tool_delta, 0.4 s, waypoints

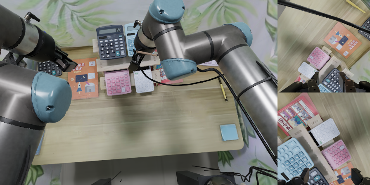R -9 645 353, -25 96 11, -38 1 -92, 83. L -218 533 282, 20 96 21, -71 0 70, 43. Camera 922, 0 95 31, 100 0 0

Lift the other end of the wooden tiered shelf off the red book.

R540473445493500477505 L499500498500500500501
